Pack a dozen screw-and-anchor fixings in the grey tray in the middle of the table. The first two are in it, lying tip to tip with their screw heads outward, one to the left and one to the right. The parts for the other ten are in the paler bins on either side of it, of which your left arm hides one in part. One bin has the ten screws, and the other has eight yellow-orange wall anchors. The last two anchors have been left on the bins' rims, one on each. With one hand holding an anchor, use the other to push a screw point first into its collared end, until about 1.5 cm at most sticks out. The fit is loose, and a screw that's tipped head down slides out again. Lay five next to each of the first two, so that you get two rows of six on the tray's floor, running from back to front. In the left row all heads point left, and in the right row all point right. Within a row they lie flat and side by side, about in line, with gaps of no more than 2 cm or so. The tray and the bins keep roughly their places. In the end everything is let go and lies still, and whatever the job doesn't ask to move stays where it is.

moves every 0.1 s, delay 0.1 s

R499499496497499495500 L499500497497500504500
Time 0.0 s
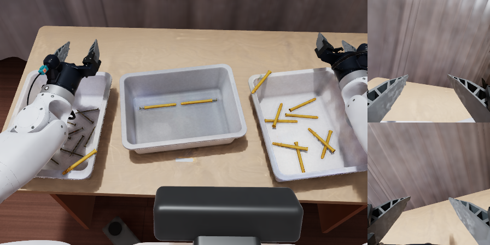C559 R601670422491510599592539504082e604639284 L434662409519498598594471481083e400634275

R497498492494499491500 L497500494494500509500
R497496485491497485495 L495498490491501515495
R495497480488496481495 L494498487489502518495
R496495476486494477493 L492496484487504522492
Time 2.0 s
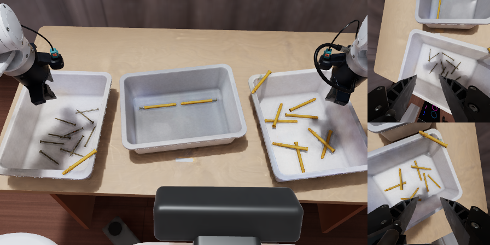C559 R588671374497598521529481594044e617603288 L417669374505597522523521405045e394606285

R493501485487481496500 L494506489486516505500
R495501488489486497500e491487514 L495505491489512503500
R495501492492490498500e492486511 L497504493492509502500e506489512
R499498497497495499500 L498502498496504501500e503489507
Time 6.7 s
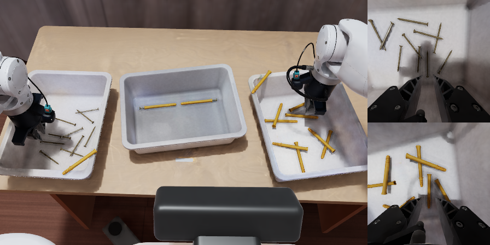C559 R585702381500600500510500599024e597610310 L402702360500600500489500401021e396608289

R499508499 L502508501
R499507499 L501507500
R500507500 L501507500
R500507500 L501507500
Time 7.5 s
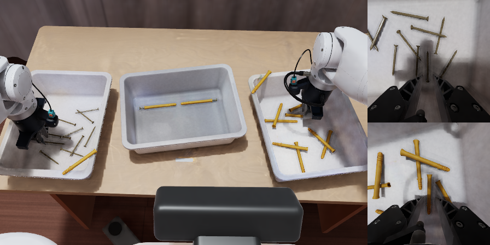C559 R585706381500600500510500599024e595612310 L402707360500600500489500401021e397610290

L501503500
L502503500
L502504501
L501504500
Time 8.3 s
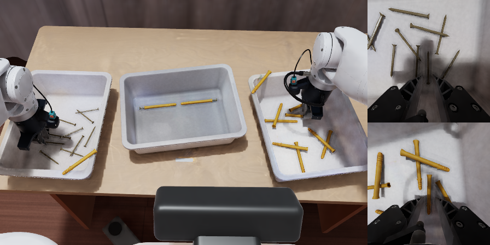C559 R585706381500600500510500599024e595613310 L402708361500600500489500401020e398610291

hold
L500500500
L500499500
L500499500
R500504500 L500499500
R500508500
R500507499500501500476 L501499500500500500480
R500503499500501500476 L501500500500500500480
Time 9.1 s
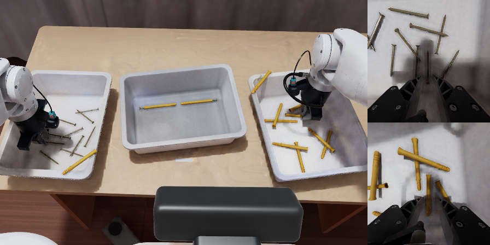C559 R585708381500600500510500599018e595613311 L402708361500600500489500401014e398610291

R500501498500500500490 L500500500500500500492
R500501498500500500494
R501493499500500500494 L500493500
R501486499499500499494 L500485500
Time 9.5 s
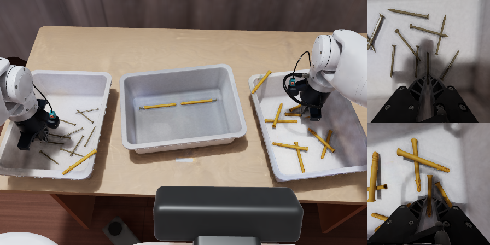C559 R584708381499600500510500599007e595613310 L403708360500600500489500401003e398610291

R502474501 L500475501
R502467502 L500468502
R503477503 L499479504
R503491503 L499492503
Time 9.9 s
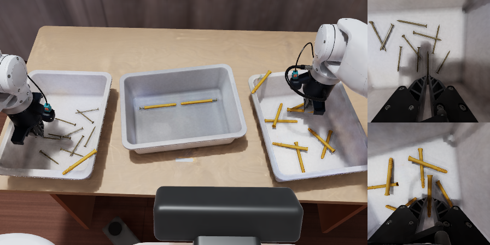C559 R584699380500600499510501599007e598609310 L403699360500600499489499401003e396607289

R502498500
R501498500
R502498501
R502498501
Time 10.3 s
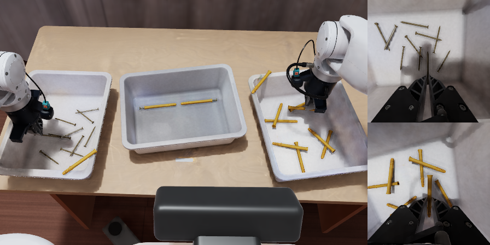C559 R584698381500600500510500599007e598608309 L403698360500600500489500401003e396606289

hold
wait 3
R495491499502504503494 L509494504502505498497
R489482498504509506494 L517487507503510495497
R477472496505514511494 L530480513506517492497
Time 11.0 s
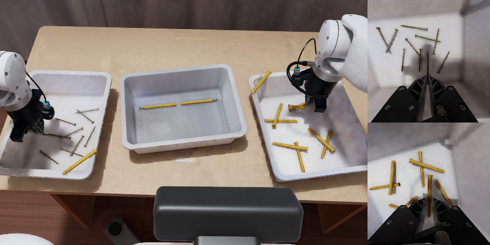C559 R583696380498600501515499599007e601607308 L405696361502600501484501401003e395606288

R467467493506517514494 L539476517508521490497
R455468490506520516494 L549472520511525489497
R447472487505522519494 L553470522513528489497
R442480483502522520494 L555470523515529490497
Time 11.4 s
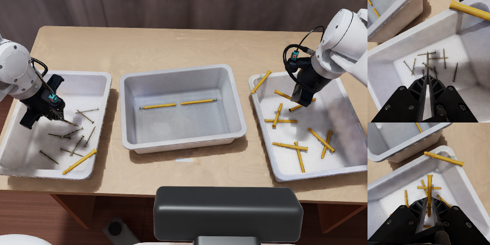C559 R567683379479597514542496590007e609607299 L422686368518598510454518413003e395604288

R442486482501522521494 L556471524516528490497
R438491481500521522494 L558472523517527491497
R438496478498520522494e501533482 L557473522519527492497
R436499478496518523494e497530486 L559473522520527492497
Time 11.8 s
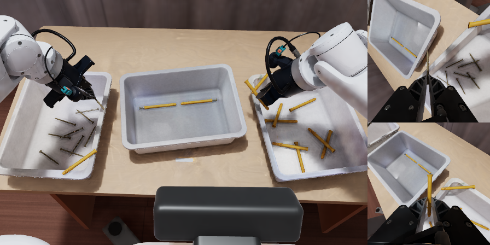C559 R542675374457586528569511572007e612618291 L445675377538590522428544446003e396604290

R433498480495518525494 L559474522521525493497
R433500480494517525494 L559476521522524494497
R434502479493516525494 L560477519523524495497
R441506483494512521494e484527497 L560478519524522495497
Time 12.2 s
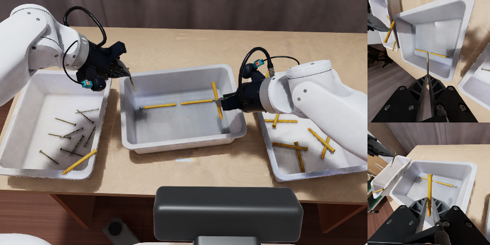C559 R516673369439569539577540550007e609630287 L468663387556576532421561493003e400606295

R448511488494508517494e481524501 L561478519525521495497
R464514497496504509494 L553486516521517497497
R475516504498501503494 L546493513518514498497
R488509505 L531506504510507499497
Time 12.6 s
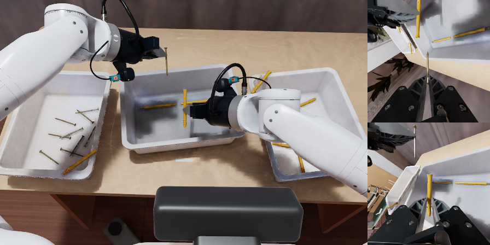C559 R498677366431558542572557539007e603638287 L490655394569561539428559536003e405610301

R494502501 L519517495
R498499501 L508516492
L504509493
L501504496
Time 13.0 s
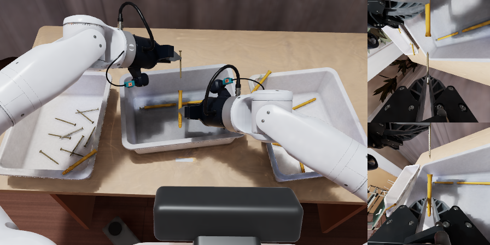C559 R496678367430558542572557539007e600640288 L497659394571558539430558542003e407612303

L500505496
L500504497
L500503498
L500502499
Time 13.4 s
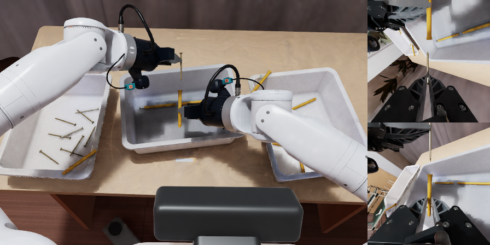C559 R496678367430558542572558539007e600640288 L497659393571558539430558542003e407612302

L500502499
L500502499
hold
hold
hold
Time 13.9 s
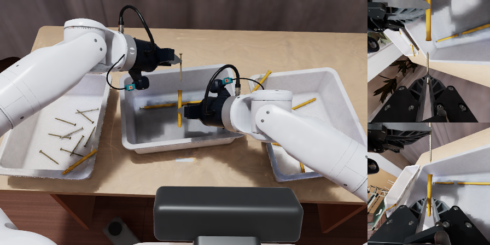C559 R496678367430558542572558539007e600640288 L497660392571558539430558542003e407612302

hold
L499502499499500500497
L497505497
L498506495
L499506494
L500504494
L499503495
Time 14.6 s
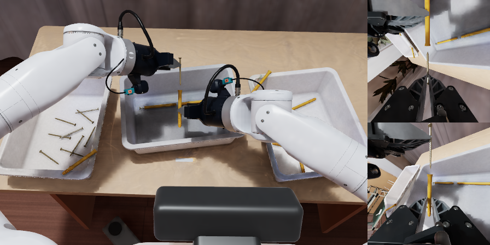C559 R496678367430558542572558539007e600640288 L497662391571558539430559541003e406613301

L500502497
L500502498
L500502498
L499502498
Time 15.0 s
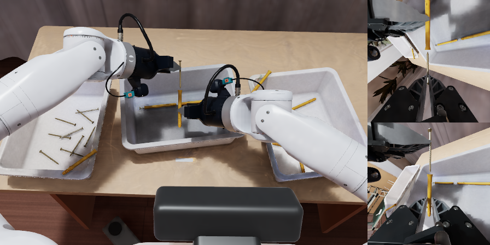C559 R496678367430558542572558539007e600640288 L497663389571558539430559541003e405613300

L499502497
L499503497
L500503498
L500502498
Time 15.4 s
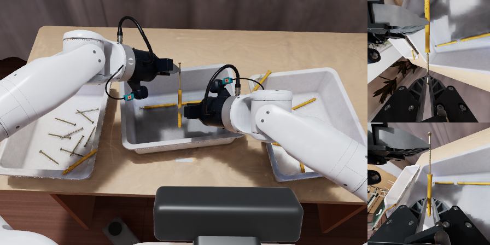C559 R496678367430558542572558539007e600640288 L496663388571558539430558541003e405613300

hold
hold
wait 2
L500502498
L500503496
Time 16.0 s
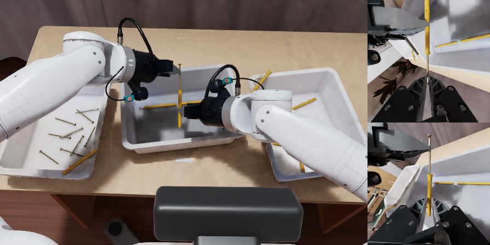C559 R496678367430558542572558539007e600640288 L497664388571558539430558541003e405613299

L500505493
L500505492
L500506491
L500507491
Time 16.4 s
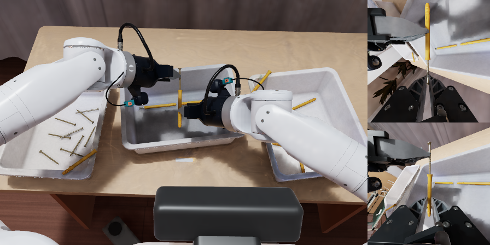C559 R496678367430558542572558539007e600640288 L497665385571558539430558541003e404614298

L500508490
L500507490
L500506491
L500505492
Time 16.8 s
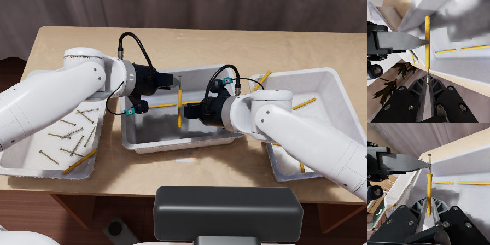C559 R496678367430558542572558539007e600640288 L497668381571558539430558541003e402614296

L500505493
L499504494
L499502497499500500514
L500501499499500500514
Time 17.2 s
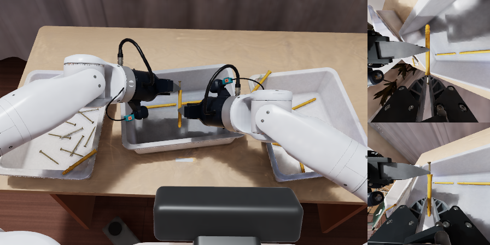C559 R496678367430558542572558539007e600640288 L496670379571558539430558541004e401614295

L500500500500500500510
hold
hold
hold
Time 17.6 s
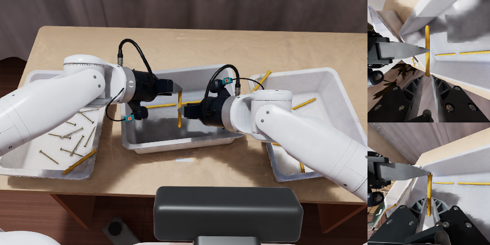C559 R496678367430558542572558539007e600640288 L496670379571559539430558541015e401614294

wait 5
L493494496
L485487491
L470487491503505506500
L461490493506509512500
R502503503494504500494 L450501499509515520500
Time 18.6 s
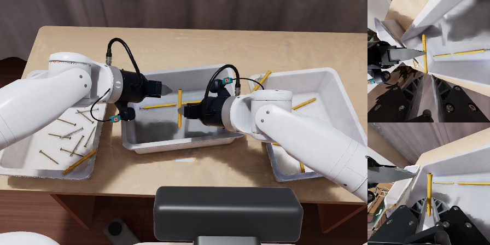C559 R496678367430558542572558539007e600640289 L488667375570562536429553546015e398610290

R503505505488508499494 L445512500511521526500
R503507509482513498494 L442516504511522527500
R504509512478517498494 L443516502509524526500
R504510516476523497494 L444517502507526525500
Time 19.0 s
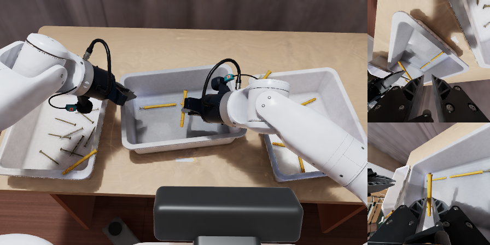C559 R499682370438569539578562514007e596641291 L466672375554580527436517575015e396605289

R504511517475527495494 L445518503506527525500
R502511517481530492494 L447519503504529524500
R503511519486532489494 L447520502502530522500
R501511515486532489494 L447522503499530521500
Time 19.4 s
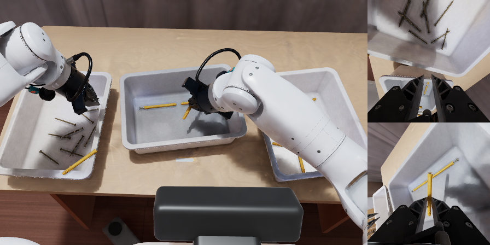C559 R503687376459584536578552466007e586643298 L446680375534592517468494594015e397600292

R500511514485533490494 L448524502498531521500
R499511514484533492494 L456523502497528518500
R500511514483533494494e455474528 L462523501495525515500
R500509514485531497494e461471525 L473519501496519511500
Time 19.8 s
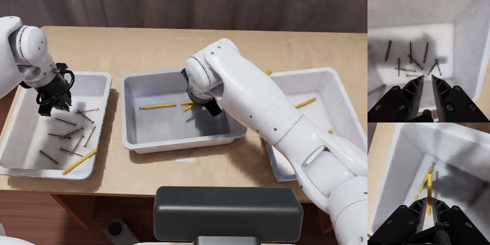C559 R507694382492597524550525417007e566640309 L422691376509600504519494598015e403598300

R504505516488528498494 L482517500496513507500
R502505511491521500494 L492510500498507503500e511492512
R499504507494515501494 L498503501e508487509
R498502503497508501494 L498498501
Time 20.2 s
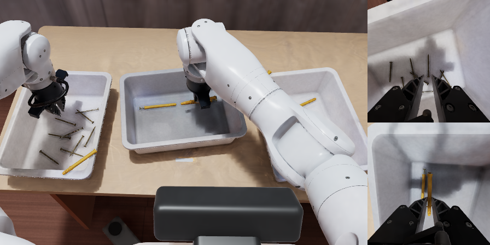C559 R509697387500600510517509402007e553631316 L416696375501600499535500594015e407598305

R498500501 L501498502
hold
L502499501
hold
